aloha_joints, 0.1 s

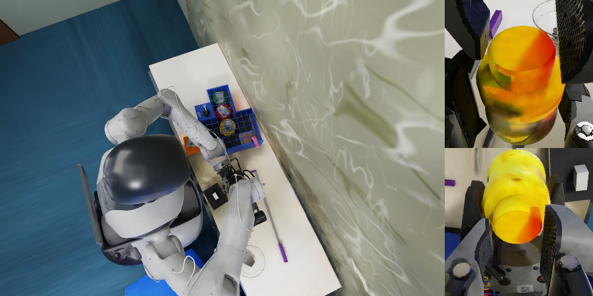R joints 69 -64 -50 -114 -156 37 -57, 332 -139 224, 0 1 -100, -100 -9 0, 34. L joints 44 -59 -24 -110 43 -14 -11, 334 -142 183, 17 -98 -10, -98 -17 0, 52. Camera 227 -186 1360, 9 23 -97, 94 -33 1
[0.767, -1.032, -0.420, -1.922, 0.759, -0.238, -0.190, 0.43, 1.201, -1.123, -0.876, -1.985, -2.717, 0.640, -0.989, 0.28]

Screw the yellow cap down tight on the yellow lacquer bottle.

[0.767, -1.032, -0.420, -1.922, 0.759, -0.238, -0.190, 0.10, 1.258, -1.182, -0.938, -1.990, -2.477, 0.351, -1.036, 0.23]
